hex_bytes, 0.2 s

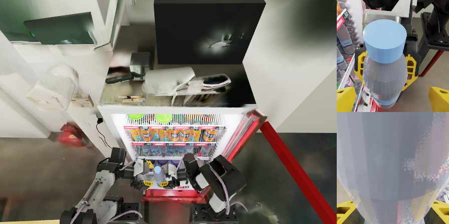R -44 944 252, -94 33 -4, -3 2 100, 54. L -90 870 245, 90 44 2, 8 -11 -99, 73. Camera 1448, -1 82 57, 100 1 0

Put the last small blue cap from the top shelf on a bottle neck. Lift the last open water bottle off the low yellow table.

800800800800800800DB189F8077668E47476F8379
